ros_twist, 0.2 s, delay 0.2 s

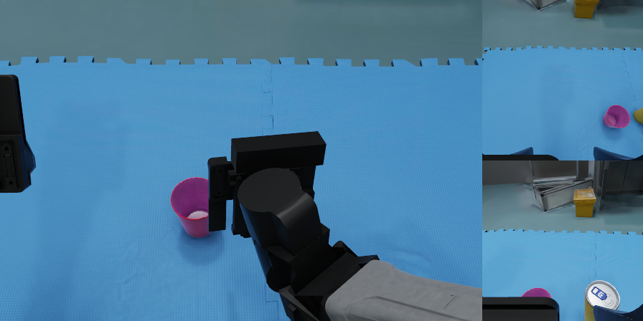R 395 -7 178, 91 21 -35, 18 -98 -11, 74. L 337 253 326, 75 0 -66, 1 -100 1, 73. Camera 52 5 747, 56 -1 -83, -1 -100 0

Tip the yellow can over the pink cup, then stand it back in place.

right_twist: {linear: {x: 0.012, y: -0.071, z: -0.120}, angular: {x: -0.11, y: -0.04, z: 0.01}}
right_gripper: {position: 0.074}
left_twist: {linear: {x: 0.000, y: 0.000, z: 0.000}, angular: {x: 0.00, y: 0.00, z: 0.00}}
left_gripper: {position: 0.074}
